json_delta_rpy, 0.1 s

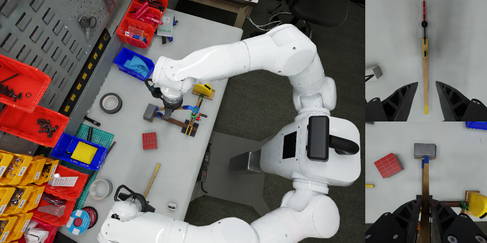R 511 -74 207, 7 -2 -100, -14 -99 1, 11. L 556 307 79, -1 -12 -99, 98 -20 2, 28. Camera 406 179 966, 6 -26 -96, -98 -22 0

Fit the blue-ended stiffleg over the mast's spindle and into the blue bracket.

{"right": {"position": {"x": 0.8, "y": -0.6, "z": -1.9}, "grip": 0.00}, "left": {"grip": 0.36}}
